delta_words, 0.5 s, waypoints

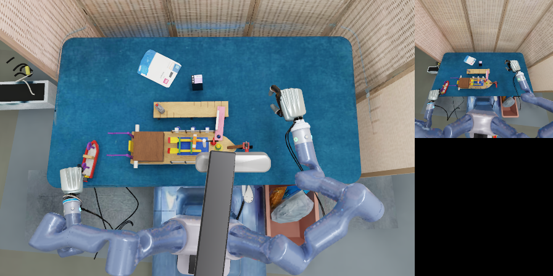R 229 1092 321, -63 74 22, -18 -42 89, 29, tips -33 83 130, -32 134 132, -28 83 92, -42 84 79, -72 98 93. L -536 1339 59, -8 99 10, -3 -11 99, 35, tips 18 77 125, 15 135 127, 15 85 84, 29 85 71, 58 99 87. Camera 1422, 0 99 17, 100 0 0

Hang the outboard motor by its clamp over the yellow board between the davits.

R right 0 open 5t500500500i500499500l500500500 L near 1 tipaway 0 close 35
